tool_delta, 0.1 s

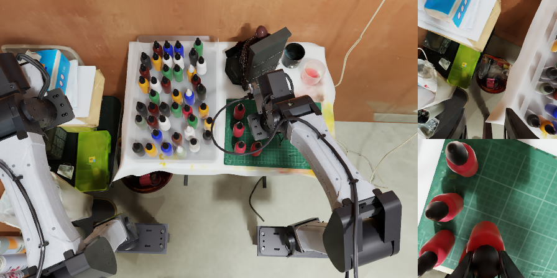R 142 783 293, -9 96 26, 95 0 32, 21. L -340 619 269, -19 88 44, 92 0 39, 31. Camera 897, 0 95 31, 100 0 0

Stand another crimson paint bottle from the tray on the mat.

R501502514499506504479 L500500500500500500499
